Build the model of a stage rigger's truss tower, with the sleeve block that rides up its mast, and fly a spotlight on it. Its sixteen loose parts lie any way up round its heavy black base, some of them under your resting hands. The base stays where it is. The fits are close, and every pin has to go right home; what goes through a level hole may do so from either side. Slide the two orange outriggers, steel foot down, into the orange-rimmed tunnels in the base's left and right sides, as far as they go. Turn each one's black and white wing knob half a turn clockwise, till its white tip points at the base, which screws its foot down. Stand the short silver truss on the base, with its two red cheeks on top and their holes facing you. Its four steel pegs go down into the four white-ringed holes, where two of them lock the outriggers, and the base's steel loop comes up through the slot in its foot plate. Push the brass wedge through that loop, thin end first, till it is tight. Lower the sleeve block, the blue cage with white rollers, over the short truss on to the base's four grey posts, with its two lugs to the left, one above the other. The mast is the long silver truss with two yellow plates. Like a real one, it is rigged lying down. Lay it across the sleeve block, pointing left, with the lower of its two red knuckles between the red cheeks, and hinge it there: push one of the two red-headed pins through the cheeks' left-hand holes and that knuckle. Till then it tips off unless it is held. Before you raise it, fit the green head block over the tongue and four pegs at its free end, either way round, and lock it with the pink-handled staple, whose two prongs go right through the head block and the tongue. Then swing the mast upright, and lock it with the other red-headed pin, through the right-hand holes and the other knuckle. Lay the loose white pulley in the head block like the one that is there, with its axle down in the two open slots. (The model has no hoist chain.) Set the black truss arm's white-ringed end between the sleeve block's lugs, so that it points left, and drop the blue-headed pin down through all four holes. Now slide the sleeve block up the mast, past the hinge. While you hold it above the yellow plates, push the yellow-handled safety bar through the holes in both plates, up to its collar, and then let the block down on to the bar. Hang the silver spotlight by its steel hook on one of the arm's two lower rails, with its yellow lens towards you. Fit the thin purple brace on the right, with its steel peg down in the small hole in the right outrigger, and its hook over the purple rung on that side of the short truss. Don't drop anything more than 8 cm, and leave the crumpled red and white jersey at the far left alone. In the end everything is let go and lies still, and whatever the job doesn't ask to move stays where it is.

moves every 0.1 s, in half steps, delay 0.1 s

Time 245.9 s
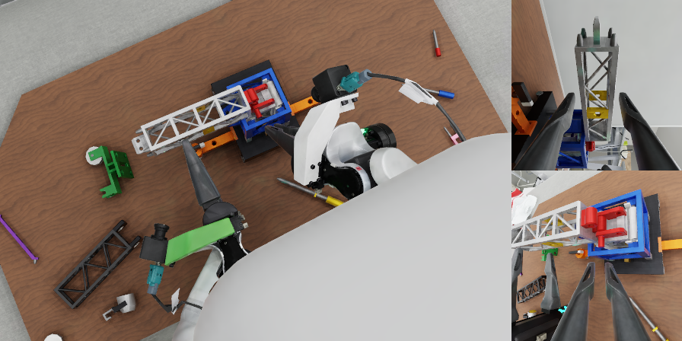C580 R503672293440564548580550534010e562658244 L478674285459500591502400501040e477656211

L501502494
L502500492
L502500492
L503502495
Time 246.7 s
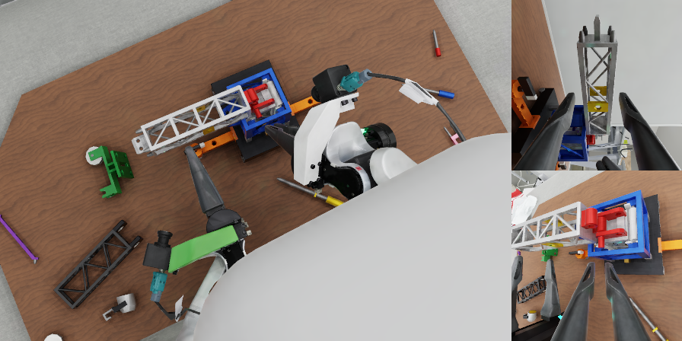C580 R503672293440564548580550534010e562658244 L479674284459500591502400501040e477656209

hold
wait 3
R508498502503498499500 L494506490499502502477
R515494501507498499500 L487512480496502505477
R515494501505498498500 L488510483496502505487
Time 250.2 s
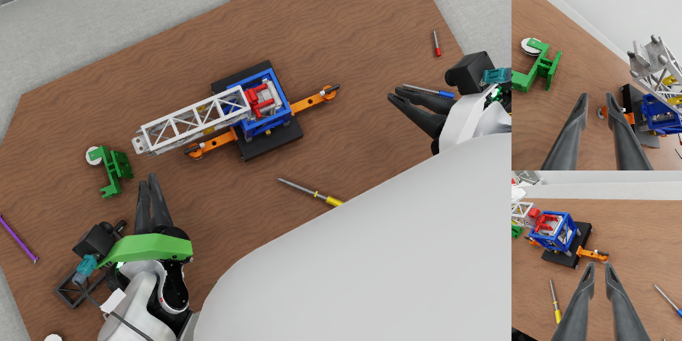C580 R538665301434548557572522566010e590650240 L465683278482529594568435534018e459648204

R527496509510496498500 L487506503488508514500
R517498506 L492502503494504508500
R517498506503498499500 L492502503494504508500
R522496509507496499500 L490506502492506512500
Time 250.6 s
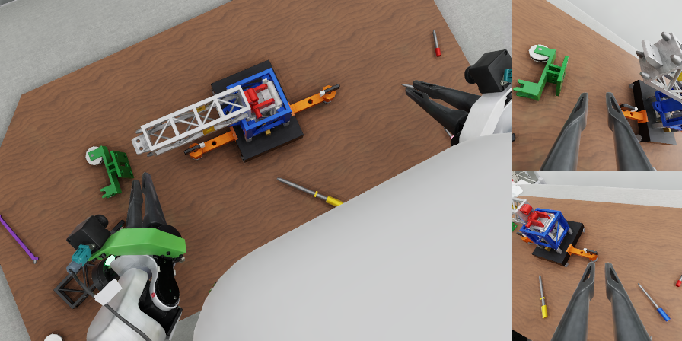C580 R543664302433546558571517568010e593648240 L463684279484534593574443534018e457646205

R527496509510496498500 L487506503490506515500
R527496509508496497500 L487506503490506515500
R517498506 L492502503494504508500
R517498506504498500500 L492504503494504508500
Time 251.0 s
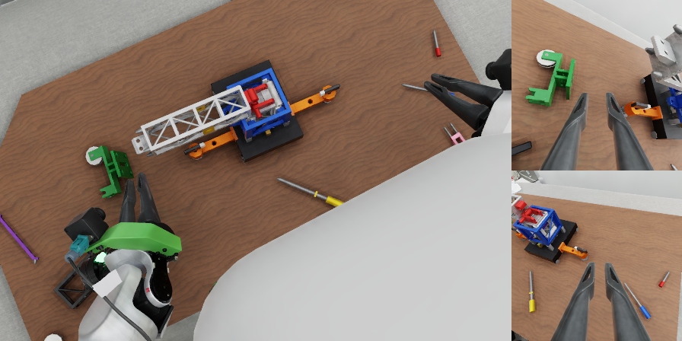C580 R548664304432544558569512571010e596646240 L461685279484538591581452534018e455645207

R519496507507498499500 L492504503493504510500
R521496508505498498500 L489504504493504510500
R517496506505496498500 L491504505493504510500
R515498505505498498500 L492504503494504508500
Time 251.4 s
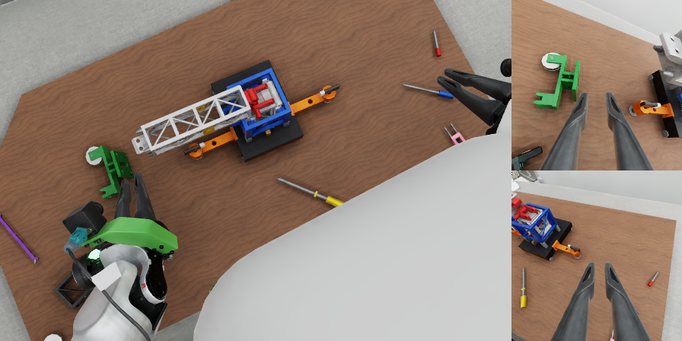C580 R551663305431542559568509573010e597644240 L460686279484542589585459534018e455644208

R515498505505498498500 L494504504494504508500
R510498503 L495502502497502505500
R508498502 L494502504498502504500
R509498504504498500500 L493506505
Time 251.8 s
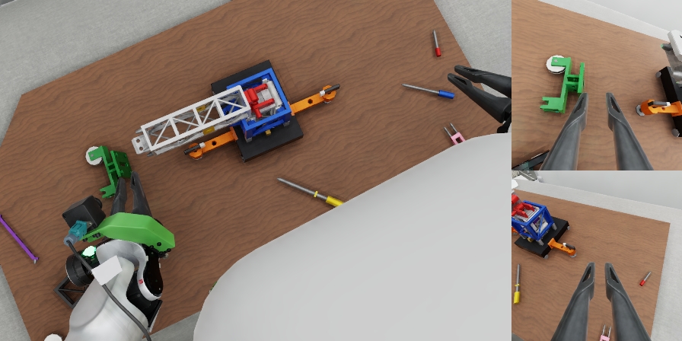C580 R554663306431542559567506574010e598643240 L458687280484544588587464533018e454643209

R509498504 L492506507499502502500
R509498504 L495504506496502503500
R508498502503498499500 L495504506
R508498502 L495504506
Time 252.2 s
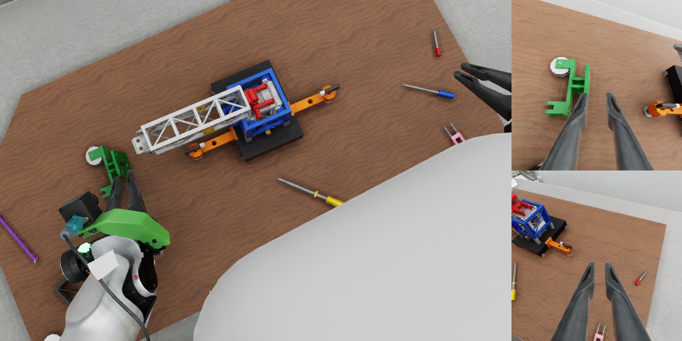C580 R556662307430540559566504575010e599643240 L457688280484546588588467533018e454643210

R507498504e513486506 L496504505499502502500
R505498503502500501500e513486506 L496502505
R505500503 L497502505
R505500503503500499500 L498504504499502502500
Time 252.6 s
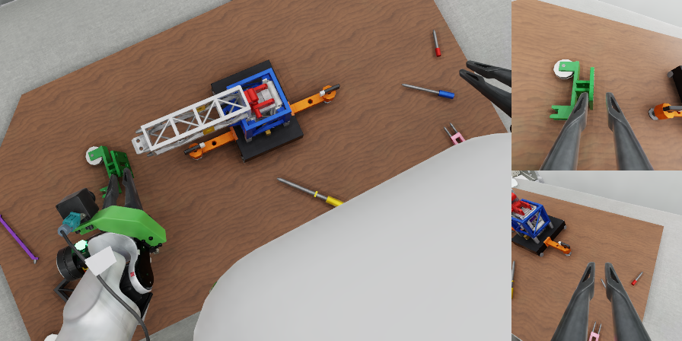C580 R557662307430540559565503576010e601641241 L456689281484546587589468533018e454643211

R504498502 L498504504
R505498503503498499500 L496502505
R505498503 L497502505499502502500
R505498503 L497502505
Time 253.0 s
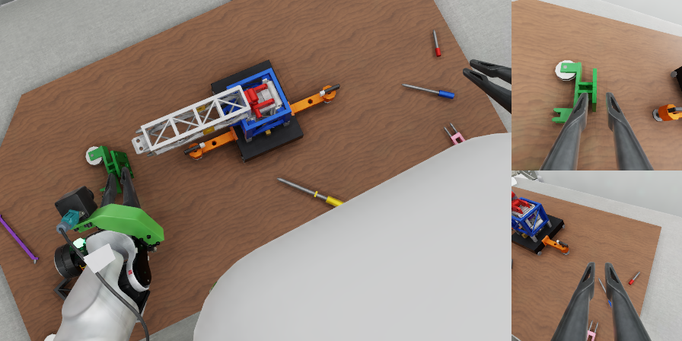C580 R558662307430539559565502576010e601640241 L455689282484546587589469532018e455643211

R506498501e513484506 L497502505
R505498503504500502500e514482507 L496504505497500501500
R505500503 L496504505
L498502504
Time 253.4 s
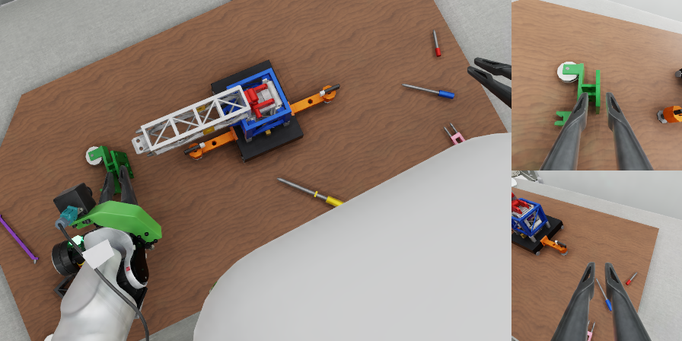C580 R559662308429538559565501576010e603638242 L454690282484547587590471533018e455643212

hold
hold
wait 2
L499504511499502502500
L497510521
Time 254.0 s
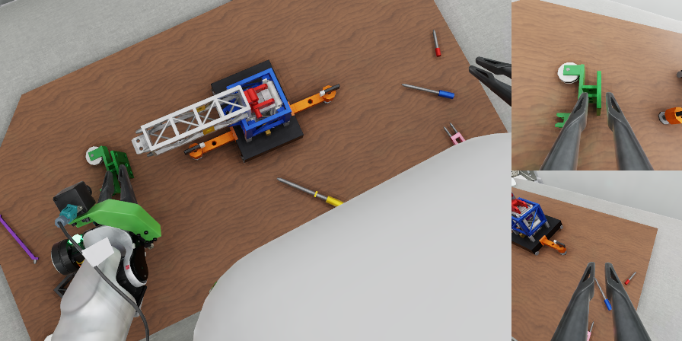C580 R559662308429538560565501576010e603638242 L454691283484548586590471532018e456644213

L497510523
L498510521
L497510521
L498508517
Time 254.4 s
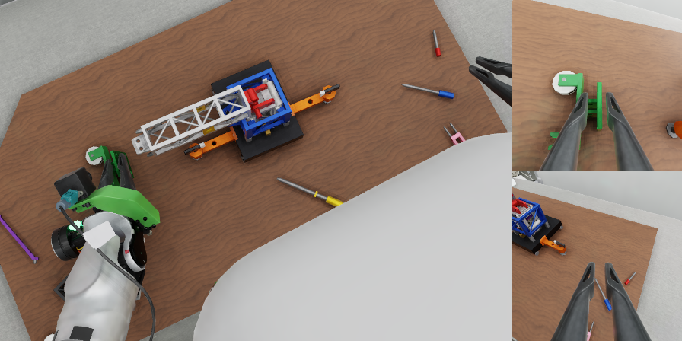C580 R559662308429538560565501576010e603638242 L453693287484548586590472532018e459644218

L499506511
L500504509
L499502506
hold
